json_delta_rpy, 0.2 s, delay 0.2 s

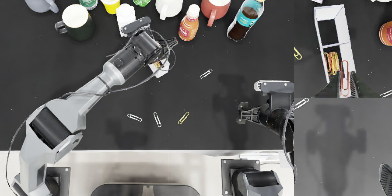R 197 -312 151, 41 -2 -91, -3 -100 1, 98. L 382 -40 115, 34 -17 -92, 30 -91 28, 9. Camera 54 -5 893, 24 -1 -97, -3 -100 0

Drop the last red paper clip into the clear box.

{"right": {"grip": 1.00}, "left": {"position": {"x": -0.2, "y": 0.5, "z": 0.3}, "grip": 0.05}}
